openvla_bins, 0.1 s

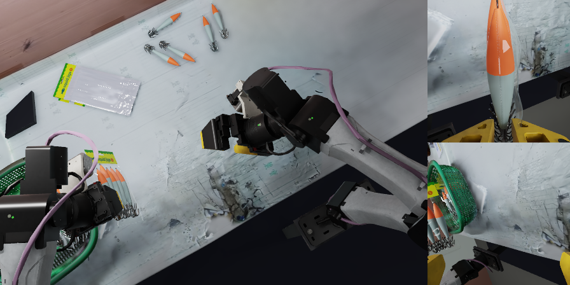R 19 7 894, -70 31 65, 70 10 70, 94. L -194 121 818, 35 9 93, 84 -48 -27, 13. Camera 1059, 0 -26 -97

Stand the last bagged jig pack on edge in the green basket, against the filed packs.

129 126 127 128 128 130 255 118 131 126 131 123 125 0
